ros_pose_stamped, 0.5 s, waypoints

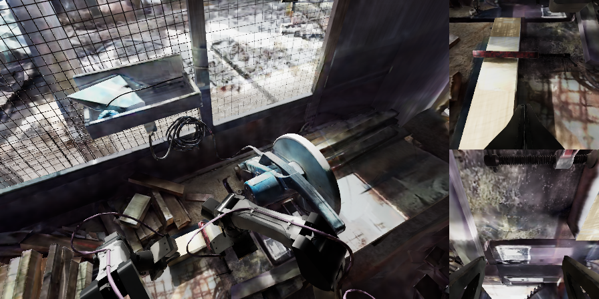R 247 -12 106, 6 -22 -97, 94 33 -1, 73. L 227 215 110, 31 -74 -59, -93 -37 -2, 0. Camera -90 59 908, 70 -4 -71, -9 -100 -3
right_pose: {position: {x: 0.2466, y: -0.0118, z: 0.1056}, orientation: {x: 0.575, y: 0.810, z: -0.072, w: 0.090}}
right_gripper: {position: 0.0726}
left_pose: {position: {x: 0.2266, y: 0.2151, z: 0.1103}, orientation: {x: 0.738, y: -0.503, z: 0.378, w: 0.246}}
left_gripper: {position: 0.0000}

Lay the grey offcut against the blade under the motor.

right_pose: {position: {x: 0.1244, y: 0.0328, z: 0.0738}, orientation: {x: 0.614, y: 0.781, z: -0.071, w: 0.087}}
right_gripper: {position: 0.0719}
left_pose: {position: {x: 0.2406, y: 0.2799, z: 0.0816}, orientation: {x: 0.859, y: -0.308, z: 0.274, w: 0.304}}
